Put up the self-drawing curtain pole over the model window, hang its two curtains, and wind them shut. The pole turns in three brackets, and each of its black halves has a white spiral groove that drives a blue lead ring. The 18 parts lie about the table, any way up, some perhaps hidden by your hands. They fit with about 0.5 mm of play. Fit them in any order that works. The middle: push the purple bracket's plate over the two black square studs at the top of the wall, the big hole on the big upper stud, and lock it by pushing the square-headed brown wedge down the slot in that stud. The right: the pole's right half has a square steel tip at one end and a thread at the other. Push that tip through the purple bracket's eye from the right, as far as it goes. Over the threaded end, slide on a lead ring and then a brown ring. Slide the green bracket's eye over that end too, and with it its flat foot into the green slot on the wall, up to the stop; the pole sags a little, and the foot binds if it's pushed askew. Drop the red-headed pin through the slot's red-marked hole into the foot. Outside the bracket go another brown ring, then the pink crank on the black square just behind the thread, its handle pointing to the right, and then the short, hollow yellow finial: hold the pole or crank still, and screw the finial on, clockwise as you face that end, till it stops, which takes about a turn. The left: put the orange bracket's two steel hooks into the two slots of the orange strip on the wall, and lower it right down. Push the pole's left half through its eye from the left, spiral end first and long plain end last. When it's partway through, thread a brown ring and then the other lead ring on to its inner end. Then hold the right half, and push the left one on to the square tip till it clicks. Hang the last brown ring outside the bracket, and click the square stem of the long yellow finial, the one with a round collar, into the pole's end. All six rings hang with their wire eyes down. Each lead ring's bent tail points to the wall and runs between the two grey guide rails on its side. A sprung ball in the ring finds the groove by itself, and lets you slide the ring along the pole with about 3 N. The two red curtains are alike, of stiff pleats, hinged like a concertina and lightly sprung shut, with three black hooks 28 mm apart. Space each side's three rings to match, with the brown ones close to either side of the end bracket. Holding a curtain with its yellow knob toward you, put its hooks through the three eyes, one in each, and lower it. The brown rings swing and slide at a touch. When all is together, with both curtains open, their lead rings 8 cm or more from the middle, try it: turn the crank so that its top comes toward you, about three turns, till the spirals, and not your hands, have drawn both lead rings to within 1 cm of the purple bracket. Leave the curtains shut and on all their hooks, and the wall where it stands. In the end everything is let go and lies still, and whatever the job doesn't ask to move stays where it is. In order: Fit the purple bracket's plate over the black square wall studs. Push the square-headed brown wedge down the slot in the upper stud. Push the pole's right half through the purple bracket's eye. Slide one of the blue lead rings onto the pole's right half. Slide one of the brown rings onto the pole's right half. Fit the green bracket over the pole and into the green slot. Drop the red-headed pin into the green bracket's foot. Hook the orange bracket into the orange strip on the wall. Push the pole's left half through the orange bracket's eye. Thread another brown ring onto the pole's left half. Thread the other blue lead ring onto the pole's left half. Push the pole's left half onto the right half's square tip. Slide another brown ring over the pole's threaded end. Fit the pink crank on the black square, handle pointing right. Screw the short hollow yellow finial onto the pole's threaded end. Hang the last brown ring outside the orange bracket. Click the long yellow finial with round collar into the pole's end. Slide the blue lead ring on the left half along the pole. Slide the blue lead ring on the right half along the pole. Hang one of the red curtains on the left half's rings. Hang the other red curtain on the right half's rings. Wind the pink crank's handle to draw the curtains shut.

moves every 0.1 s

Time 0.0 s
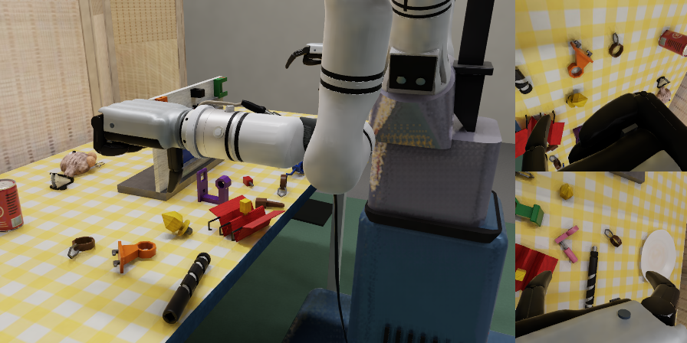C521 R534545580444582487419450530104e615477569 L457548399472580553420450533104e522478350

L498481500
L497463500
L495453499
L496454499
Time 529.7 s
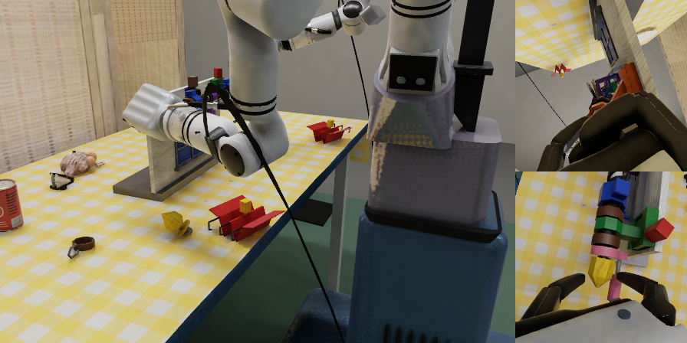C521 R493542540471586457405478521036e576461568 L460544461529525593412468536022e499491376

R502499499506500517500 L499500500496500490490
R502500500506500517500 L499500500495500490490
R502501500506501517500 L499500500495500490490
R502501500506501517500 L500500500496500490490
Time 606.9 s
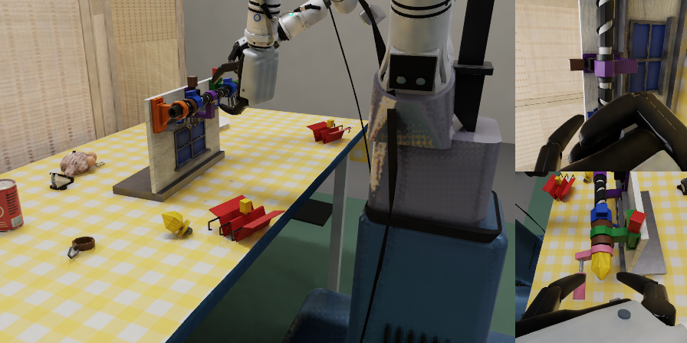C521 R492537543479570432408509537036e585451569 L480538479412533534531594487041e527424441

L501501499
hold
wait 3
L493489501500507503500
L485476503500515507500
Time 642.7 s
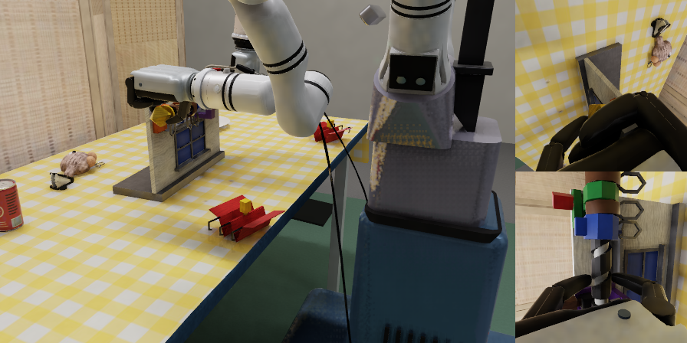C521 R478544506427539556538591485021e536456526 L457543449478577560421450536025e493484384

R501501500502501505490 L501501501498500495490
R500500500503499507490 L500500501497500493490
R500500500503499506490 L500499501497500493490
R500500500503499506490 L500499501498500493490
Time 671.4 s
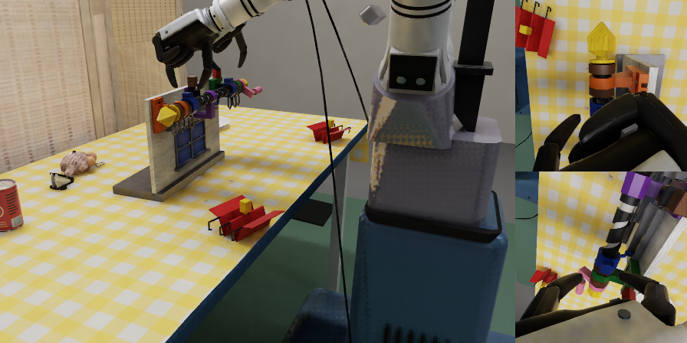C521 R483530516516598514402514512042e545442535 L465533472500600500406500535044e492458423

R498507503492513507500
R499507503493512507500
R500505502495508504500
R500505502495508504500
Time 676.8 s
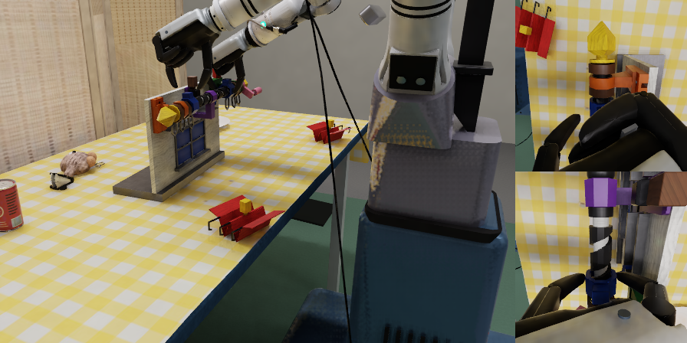C521 R482543514500600499406500535039e537459530 L465533472500600500406500535044e492458423

R499499501500500500509
hold
R500494500
R500488499
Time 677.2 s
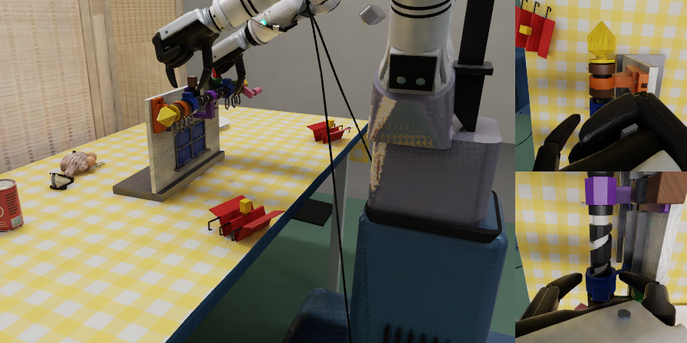C521 R482542515500600500406500535043e537458530 L465533472500600500406500535045e492458423

R499476499
R499468500
R499479500
R499493499
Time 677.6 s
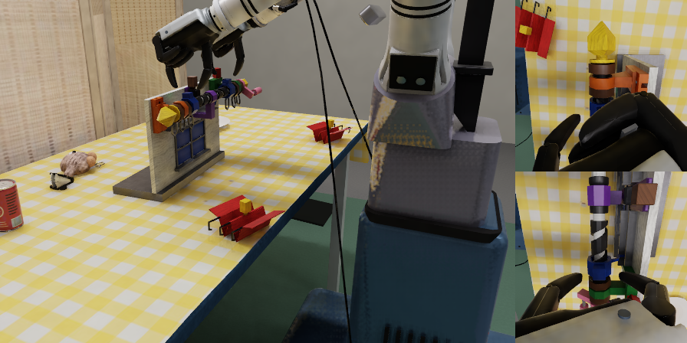C521 R481533515500600500406500535043e539451531 L465533472500600500406500535045e492458422

hold
hold
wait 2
L488495501505504504500
L476491502511508507500
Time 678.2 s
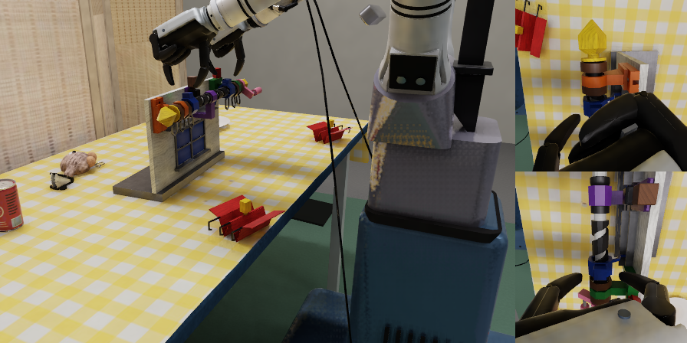C521 R481533515500600499406500535043e539451531 L462532473496600506408494538045e491459418

L470493498512510508500
L470498496512511507500
L472502490511511506495
L474504485511512505495
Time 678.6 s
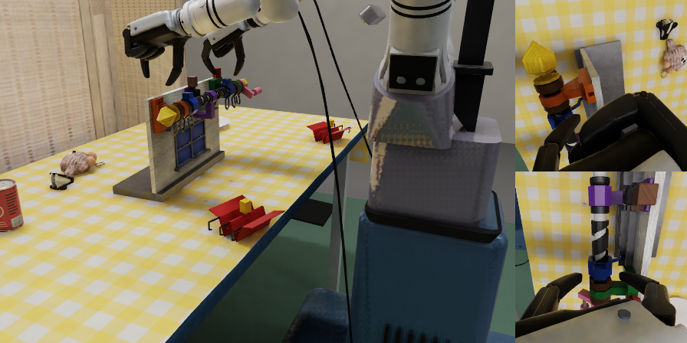C521 R481533514500600499406500535043e539451531 L450530471489596527417477550045e490461398

L480509476509513503494
L483513467507513502500
L489512473504508501500
L494515472500506498500
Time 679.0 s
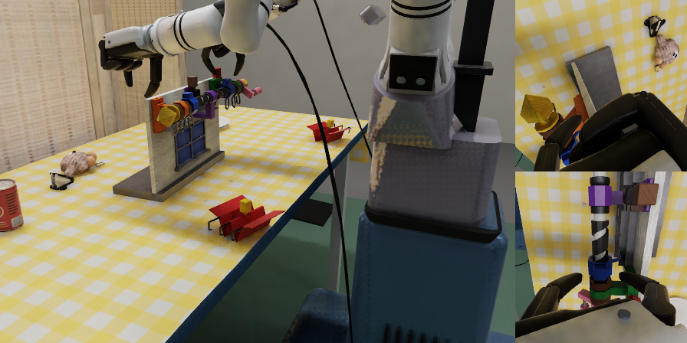C521 R481533514500600499406500535043e539451531 L444534462492592538425469559041e496465377

L500517474502508495500
L497520466501507495500e524514462
L504522467499505495495e523514467
L511522469499503493495
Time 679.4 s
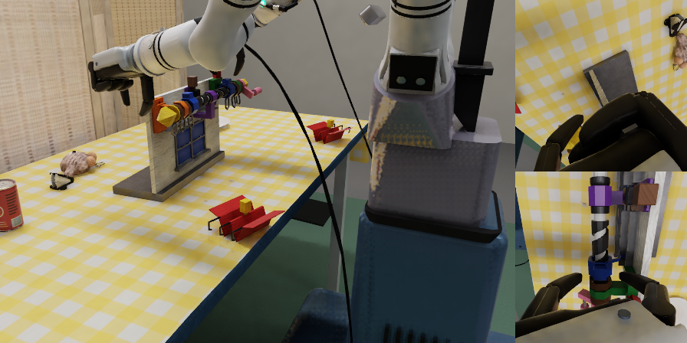C521 R481533514500600499406500535043e539451531 L445541450504591541428474564036e504468364

L514521473500503492500
L516521474499501494500
L520521476499500495500
L524521480501500494500
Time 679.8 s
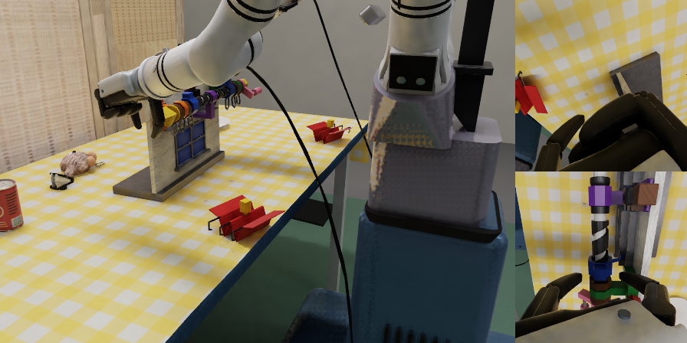C521 R481533514500600499406500535043e539451531 L452549440513590542427480565035e511471357

L525521482500500494500
L527520484500500495500
L527518487501500495500
L529518489500500495500
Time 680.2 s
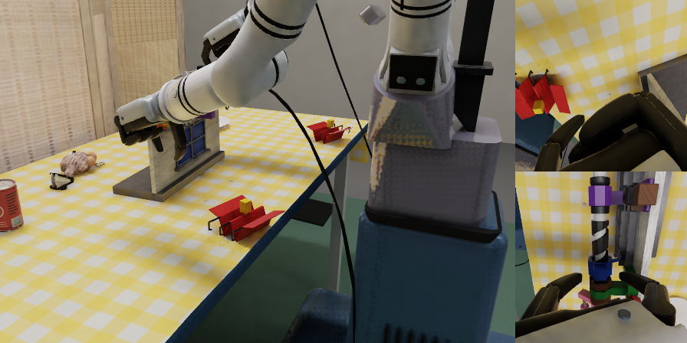C521 R481533514500600499406500535043e539451531 L463557433519589542425486565035e516473353

L531517491499500495500
L532516493500500495500
L532516494499500495500
L532516495499500495500
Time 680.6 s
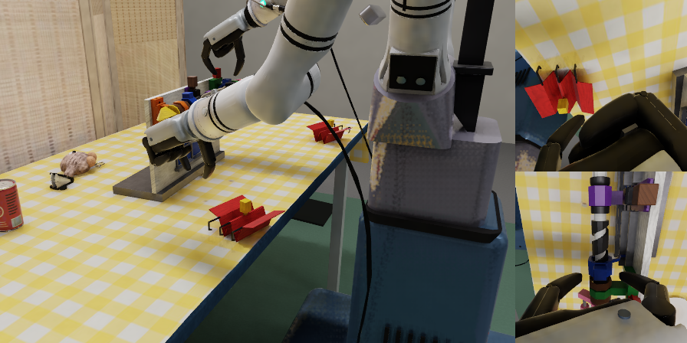C521 R481533514500600499406500535043e539451531 L475564430525588540425492565035e520474350

L530513496500500495500
L519509497
L516506499499500498500
L516506499499500498500
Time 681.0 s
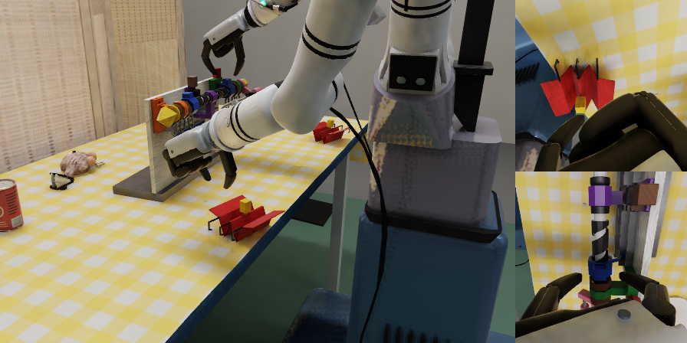C521 R481533514500600499406500535043e539451531 L483567429529588539425495566035e523476349

L517507499500500496500
L513506499
L511504500
L509503500500501499500
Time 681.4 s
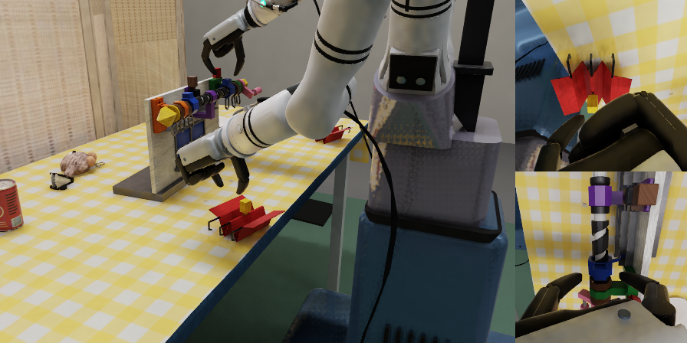C521 R481533514500600499406500535043e539451531 L488570428531587538425498566035e525477348

L508503500
L507503500499500499500
L508503500
L508503501500500498500
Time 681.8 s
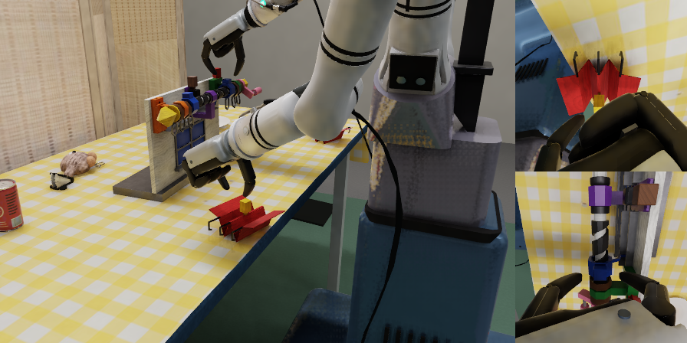C521 R481533514500600499406500535043e539451531 L491571428532587537425499566035e526477348

L505502500
L502501501
hold
hold
L504507504
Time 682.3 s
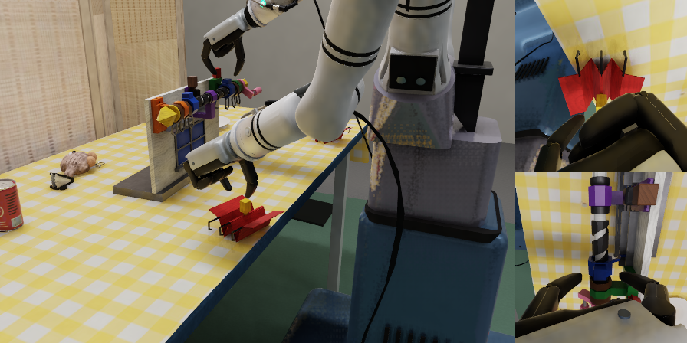C521 R481533514500600499406500535043e539451531 L492571428533587537425500566035e526478348

L506514507
L507517508
L507516507
L505512506
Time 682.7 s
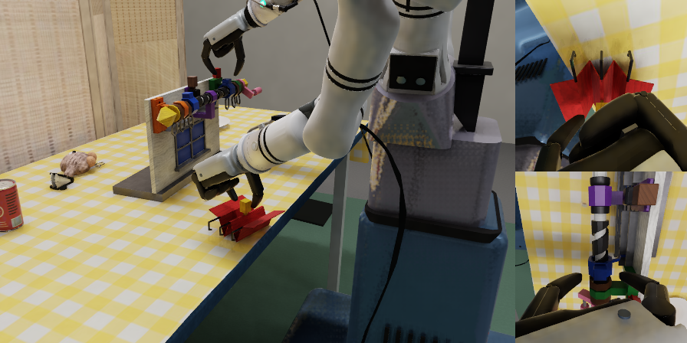C521 R481533514500600499406500535043e539451531 L494578430533587537426500567035e527485349

L504509505
L502506503501499500486
L502504502501499499486
L501502501500500500479
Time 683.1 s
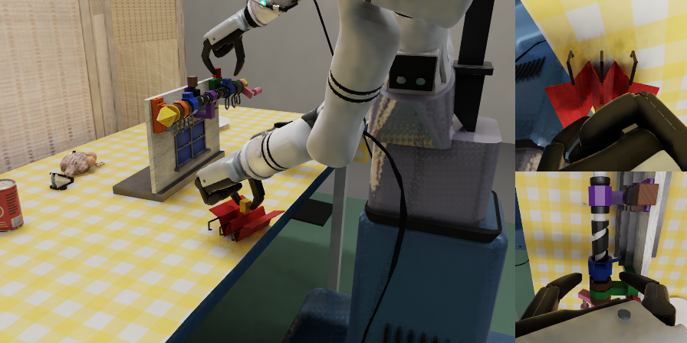C521 R481533514500600499406500535043e539451531 L495580432533587538425500566016e527488349

L500501500500500500484
L500500500500500500491
L500500500500500500491
L500500500500500500491
L500497500
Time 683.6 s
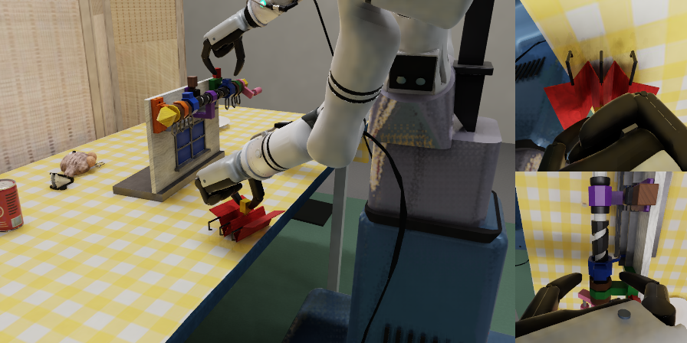C521 R481533514500600499406500535043e539451531 L495580432533587538425500566014e527487349

L500493500
L500485500
L500480500
L500477500
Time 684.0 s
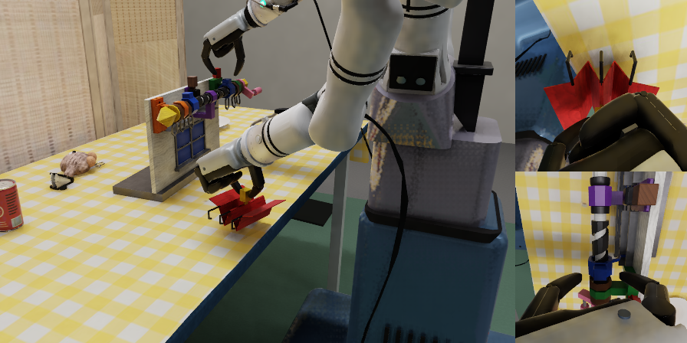C521 R481533514500600499406500535043e539451531 L495574432533587538425500566014e527483348

L500476499
L500486499
L500496499
hold
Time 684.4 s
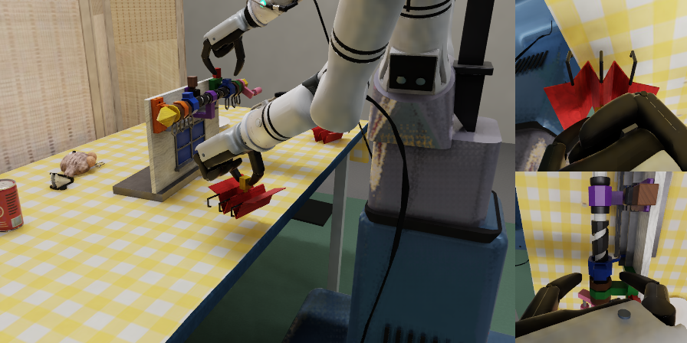C521 R481533514500600499406500535043e539451531 L495569432533587538425500566014e527479347

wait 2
L497500504498505506492
L493500508497509513492
L492499512497510516492
L492500512497510516492
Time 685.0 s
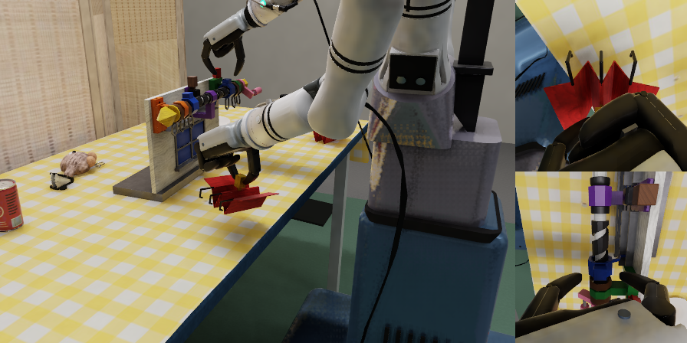C521 R481533514500600499406500535043e539451531 L493569434521593530435491575014e526482348

L493499513498510515492
L492499512497511515492
L493499512497510515492
L493499512497510516492
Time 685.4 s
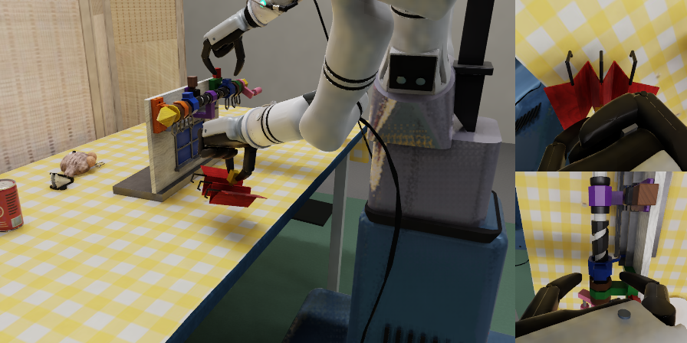C521 R481533514500600499406500535043e539451531 L490569439503597523450482585014e525486350

L494499512497510516492
L493499512497510516492
L493499513497510516492
L494499513497510516492
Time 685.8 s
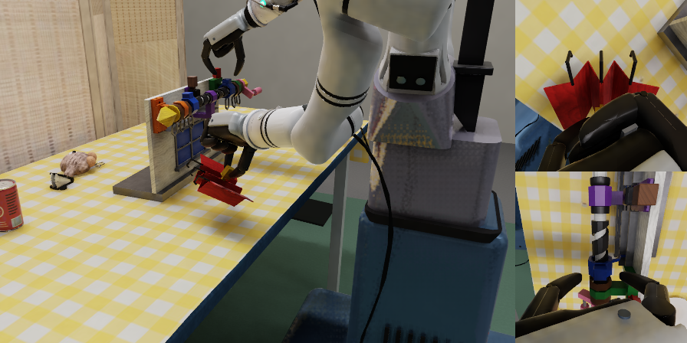C521 R481533514500600499406500535043e539451531 L487569443483597519468477592014e523491352

L495499513497510516492
L494499513497510516492
L494498513497510516492
L495498512497510516492
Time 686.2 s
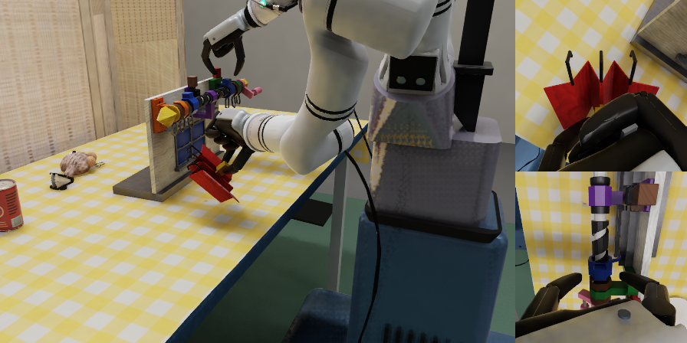C521 R481533514500600499406500535043e539451531 L484568448463591518487476596014e521494355

L495499512497510516492
L495499513496510516492
L496499513496509516492
L496498513497509516492
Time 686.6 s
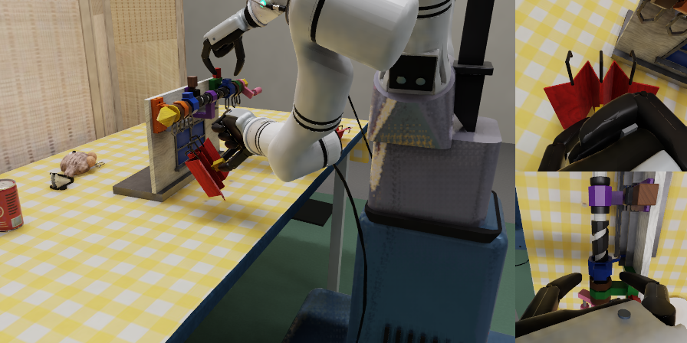C521 R481533514500600499406500535043e539451531 L482568452445581518505482598014e518497359

L496498513497510516492
L496498512497510516492
L496499512497510516492
L496499512497510516492
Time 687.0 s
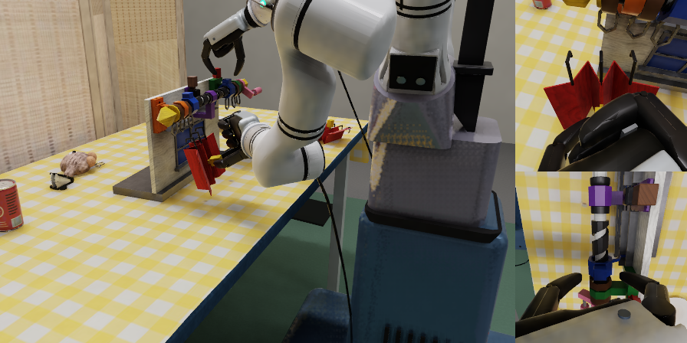C521 R481533514500600499406500535044e539451531 L480568456430567523523490597014e515500362

L496498512497510516492
L496498512497509517492
L495499510498506511492
L495499507500503504492e491500509
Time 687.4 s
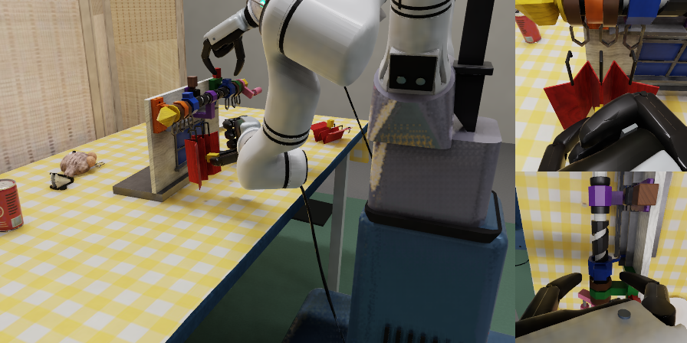C521 R481533514500600499406500535044e539451531 L478568460421555528533499594014e512501366

L494498506500502503492
L494499505
L494499505500502502492
L493499505500502503492
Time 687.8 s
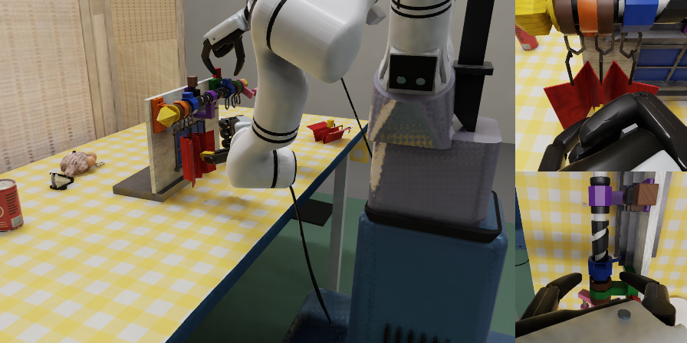C521 R481533514500600499406500535044e539451531 L475567461420552530535501594014e509501369

L497499504
L500499503
L501499502
L501499501
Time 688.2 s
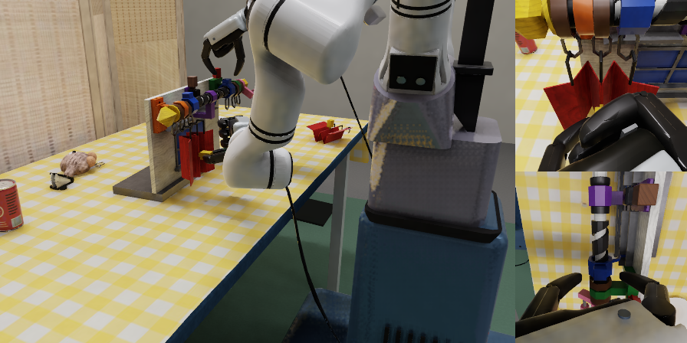C521 R481533514500600499406500535044e539451531 L475567462420551530536501593014e509501369

L500499501
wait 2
L498500501
L496501501
L495500502
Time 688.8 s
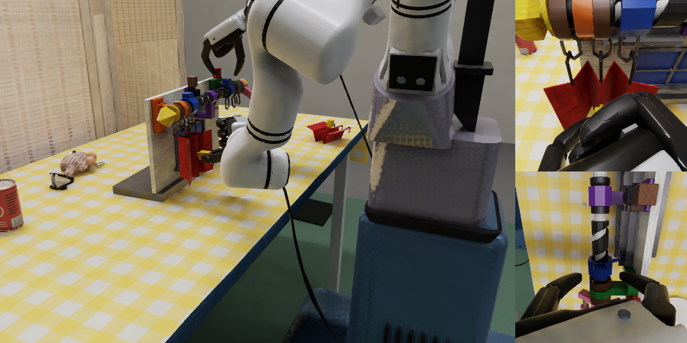C521 R481533514500600499406500535044e539451531 L474567462420551531536501593014e508501370

L495500502
L494500502
L494500502
L494499503
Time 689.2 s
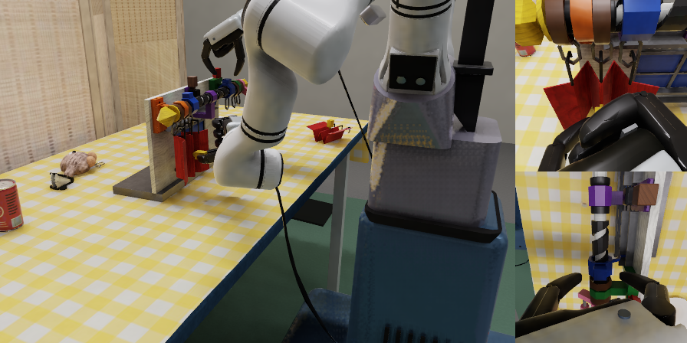C521 R481533514500600499406500535044e539451531 L471568463420551531536501593014e507501371

L494499503
L494499502
L494500502
L494500503
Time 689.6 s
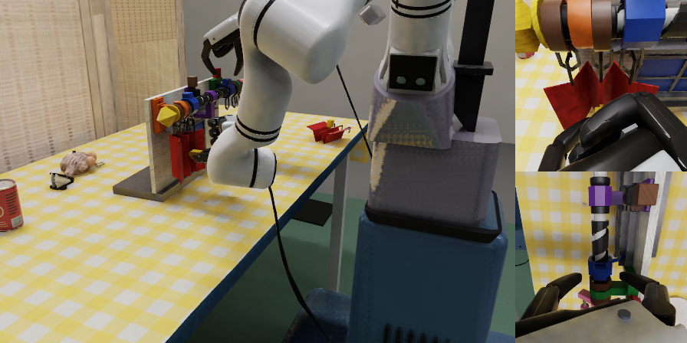C521 R481533514500600499406500535044e539451531 L469568464420551531536501593014e506501373

L494499503
L496499502
L498500500
hold
